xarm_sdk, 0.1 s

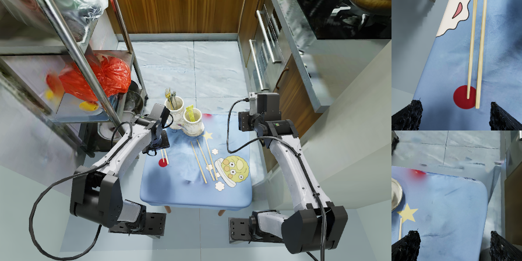R 367 -171 223, 68 11 -72, 16 -99 0, 59. L 280 188 107, 23 11 -97, 34 -94 -2, 60. Camera -102 19 869, 52 1 -85, 5 -100 2
right.set_servo_cartesian([366.9, -170.7, 222.7, 179.9, -43.8, 9.4])
right.set_gripper_position(535)
left.set_servo_cartesian([280.2, 188.1, 107.2, -178.5, -14.8, 19.4])
left.set_gripper_position(538)

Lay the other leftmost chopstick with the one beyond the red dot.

right.set_servo_cartesian([367.0, -170.6, 222.7, 179.8, -43.8, 9.5])
right.set_gripper_position(542)
left.set_servo_cartesian([275.2, 187.9, 117.1, -178.8, -14.0, 19.0])
left.set_gripper_position(546)
